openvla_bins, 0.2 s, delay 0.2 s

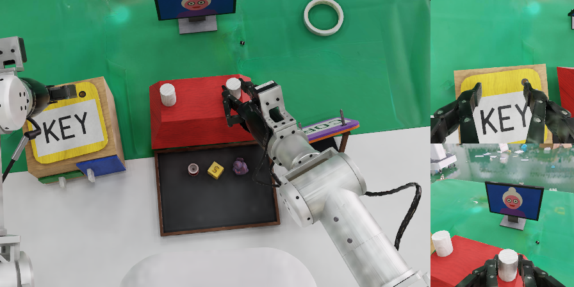R 39 -112 1239, -36 -48 80, 90 -39 18, 31. L -321 -97 1193, 3 -12 99, 99 -14 -5, 63. Camera 1314, 0 -26 -97

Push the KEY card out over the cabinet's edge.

128 129 144 138 128 128 0 128 128 140 128 125 126 141
